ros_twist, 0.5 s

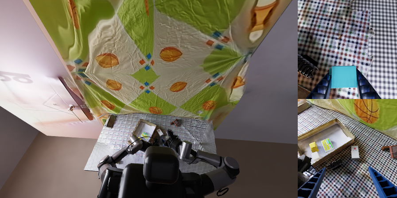R 377 -115 268, 61 38 -70, 56 -83 3, 79. L 305 -12 83, 5 -57 -82, -100 -9 1, 38. Camera -62 17 1338, 63 4 -78, 7 -100 1

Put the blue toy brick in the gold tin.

right_twist: {linear: {x: 0.000, y: 0.000, z: 0.000}, angular: {x: 0.00, y: 0.00, z: 0.00}}
right_gripper: {position: 0.080}
left_twist: {linear: {x: 0.138, y: 0.043, z: 0.020}, angular: {x: 0.00, y: 0.00, z: 0.45}}
left_gripper: {position: 0.023}
